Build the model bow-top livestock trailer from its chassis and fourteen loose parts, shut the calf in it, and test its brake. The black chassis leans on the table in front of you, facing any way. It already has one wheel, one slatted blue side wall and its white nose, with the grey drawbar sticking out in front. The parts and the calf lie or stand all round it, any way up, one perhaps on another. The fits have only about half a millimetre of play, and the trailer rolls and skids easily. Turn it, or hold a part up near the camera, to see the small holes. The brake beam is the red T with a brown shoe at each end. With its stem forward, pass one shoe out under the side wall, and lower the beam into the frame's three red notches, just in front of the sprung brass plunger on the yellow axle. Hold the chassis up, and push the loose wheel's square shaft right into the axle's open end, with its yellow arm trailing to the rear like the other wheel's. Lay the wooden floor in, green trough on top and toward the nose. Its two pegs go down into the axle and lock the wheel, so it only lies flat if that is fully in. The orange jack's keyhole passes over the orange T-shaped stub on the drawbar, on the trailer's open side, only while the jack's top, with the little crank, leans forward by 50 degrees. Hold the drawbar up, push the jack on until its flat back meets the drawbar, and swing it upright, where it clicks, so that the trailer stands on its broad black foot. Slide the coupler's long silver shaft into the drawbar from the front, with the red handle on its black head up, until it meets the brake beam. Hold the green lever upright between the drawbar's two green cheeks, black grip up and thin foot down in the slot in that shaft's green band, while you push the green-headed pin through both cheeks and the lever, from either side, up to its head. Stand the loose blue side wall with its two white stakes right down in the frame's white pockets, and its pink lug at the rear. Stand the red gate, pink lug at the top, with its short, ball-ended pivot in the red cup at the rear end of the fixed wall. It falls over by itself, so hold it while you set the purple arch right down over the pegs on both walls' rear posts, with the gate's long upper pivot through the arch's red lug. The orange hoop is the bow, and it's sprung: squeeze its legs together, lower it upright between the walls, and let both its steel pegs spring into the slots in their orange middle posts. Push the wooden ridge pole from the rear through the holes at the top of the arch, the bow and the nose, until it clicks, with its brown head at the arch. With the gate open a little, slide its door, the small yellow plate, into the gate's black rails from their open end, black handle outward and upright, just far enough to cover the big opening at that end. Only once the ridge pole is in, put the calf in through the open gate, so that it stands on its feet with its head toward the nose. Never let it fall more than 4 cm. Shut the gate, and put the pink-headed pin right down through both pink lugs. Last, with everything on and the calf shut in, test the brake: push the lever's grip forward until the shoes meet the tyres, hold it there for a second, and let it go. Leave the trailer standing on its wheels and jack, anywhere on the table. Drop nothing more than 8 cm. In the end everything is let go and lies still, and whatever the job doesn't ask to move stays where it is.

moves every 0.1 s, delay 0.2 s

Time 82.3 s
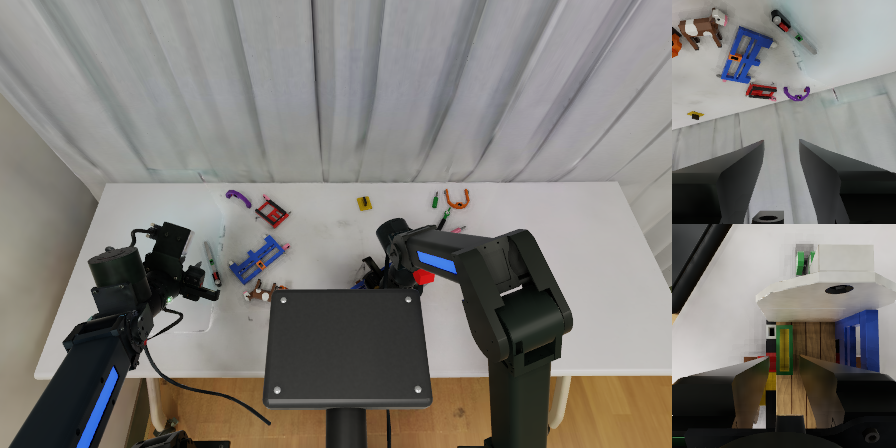C559 R524705317476596486447499585028 L436667328511566574404487526029

R510479502505503501500 L517513498487476467500
R524475503513509503500 L519516497485474466500
R536472507521513504500 L520517498485473466500
R548466513526516504500 L521517498484471468500
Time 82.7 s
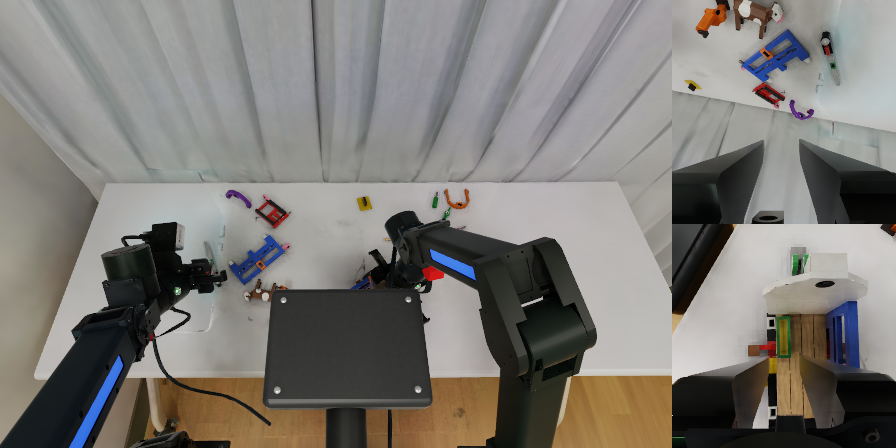C559 R527698317474596492449493586028 L441670328517570569403525499029

R553461516527516503500 L522517499483471469500
R555459515527514501500 L521518499482470470500
R555458513526513499500 L520519499482469471500
R550460512525512498500 L521519500482468473500
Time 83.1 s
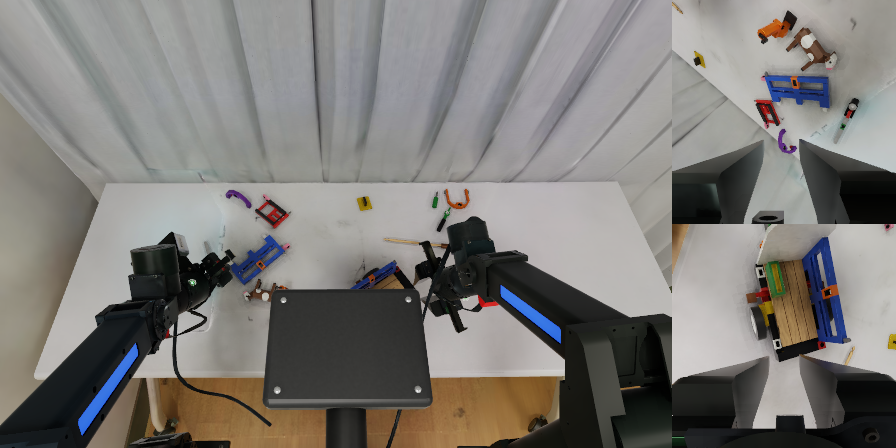C559 R546685320471592527470464588028 L449677328524575562428556460029

R547463512523512497500 L521519500481468474500
R537470510520510497500 L519519499480467475500
R529474509519508497500 L518519499479466476500
R519481507516506497500 L518518499479466477500
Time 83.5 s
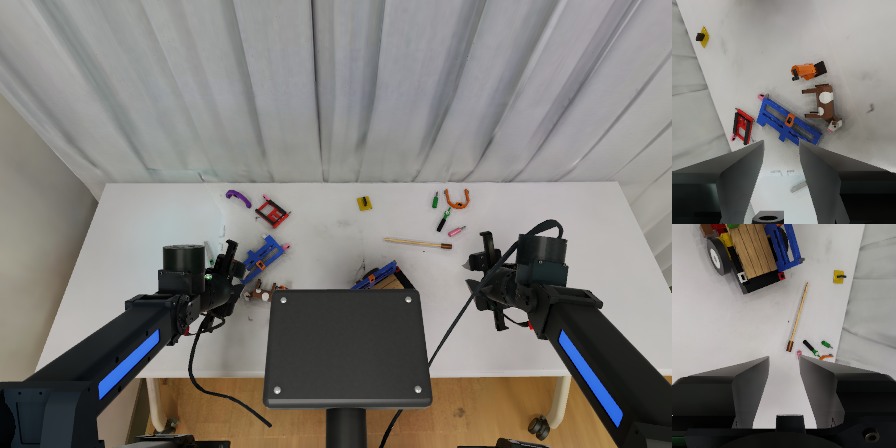C559 R565672324481580557484440578028 L457684328529579554472561426029

R514484507514505497500 L517518499478465478500
R510487506511504497500 L515516498478466480500
R508488506509504497500 L513515498478466482500
R505491505506503498500 L509513497480470485500
